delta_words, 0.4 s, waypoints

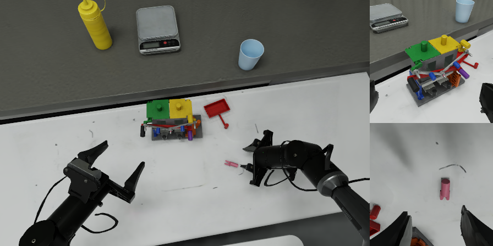R 186 715 181, -35 92 20, -34 7 -94, 46. L -149 553 142, 45 36 81, 87 0 -49, 98. Camera 794, 0 92 38, 100 0 0

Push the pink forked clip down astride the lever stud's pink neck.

R left 4 down 9 near 12 tipnear 4 tipleft 1 open 1 L right 0 tipright 1 open 1
